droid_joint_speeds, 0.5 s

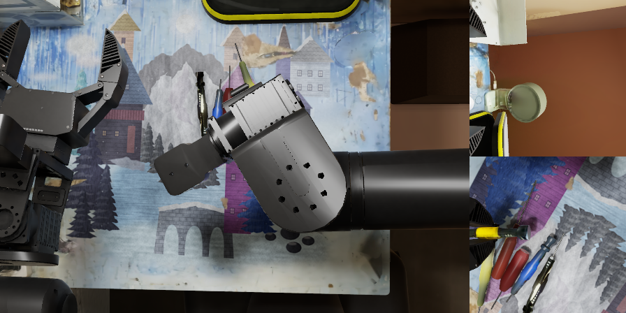R joints -53 -17 91 -102 35 60 83, 344 14 40, 0 0 -100, 90 44 0, 14. L joints 19 11 3 -137 10 38 -6, 476 211 224, 95 -20 -26, -20 -98 1, 94. Camera 305 -17 853, 0 9 -100, -9 -99 -9

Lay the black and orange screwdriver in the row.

[-0.05, -0.17, 0.10, -0.21, 0.00, -0.33, -0.01, 1.00, 0.00, 0.00, 0.00, 0.00, 0.00, 0.00, 0.00, 0.00]
